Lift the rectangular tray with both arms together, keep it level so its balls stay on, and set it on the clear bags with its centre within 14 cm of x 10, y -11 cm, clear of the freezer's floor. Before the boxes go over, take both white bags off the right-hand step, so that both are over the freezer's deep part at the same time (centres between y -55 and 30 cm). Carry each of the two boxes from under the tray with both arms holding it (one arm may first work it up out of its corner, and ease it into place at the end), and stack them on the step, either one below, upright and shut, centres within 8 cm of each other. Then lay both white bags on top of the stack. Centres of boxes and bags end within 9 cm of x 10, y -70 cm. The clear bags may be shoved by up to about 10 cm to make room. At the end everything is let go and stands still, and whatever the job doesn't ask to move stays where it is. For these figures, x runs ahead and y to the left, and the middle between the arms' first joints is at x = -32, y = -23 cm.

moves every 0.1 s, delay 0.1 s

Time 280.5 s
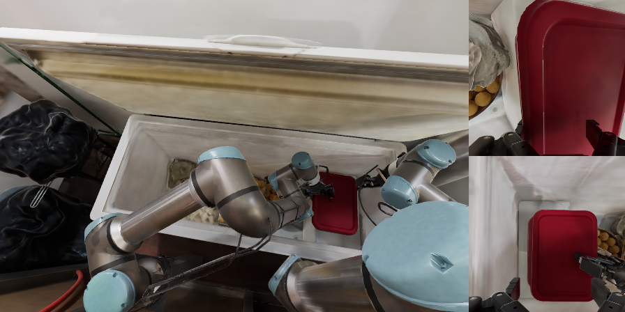C568 R612709290497600493401499517087 L586764291545582464583447484076

R506479500 L508502497
R505485500 L511502497
R503491501 L515502496
R503495501 L519502495
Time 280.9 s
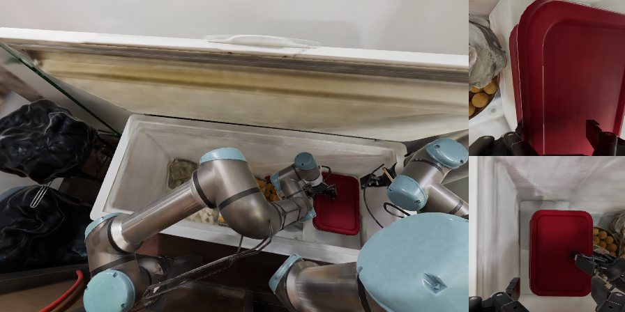C568 R613704290497600495401498517087 L588764290544582464584448483076

R502497501 L516503496
R502498501 L511503496
L506503497500500501511
L503503498500500501511
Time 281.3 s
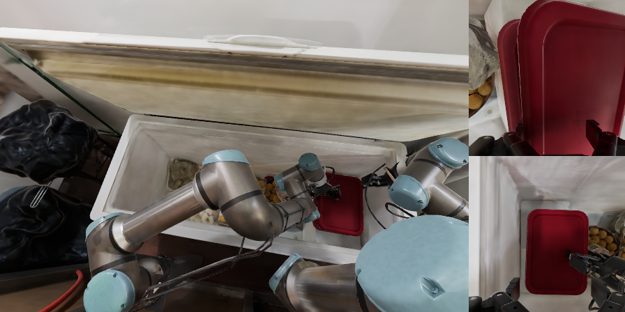C568 R614703290497600495401498517087 L592764290544582464584448483076

L501503498500500501511
L500503499500500501511
L500503499499500500505
L499502499
